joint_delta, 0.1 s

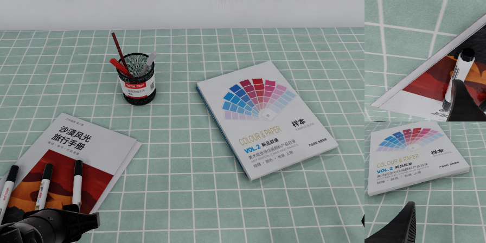R joints 5 1 1 9 21 -2, 161 -290 133, 92 11 -37, 8 -99 -10, 100. L joints -39 61 -19 45 30 102, 212 233 57, 52 4 -85, -13 99 -3, 32. Camera 17 39 569, 61 -2 -79, -4 -100 0

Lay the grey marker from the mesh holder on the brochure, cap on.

L493350516495509500501
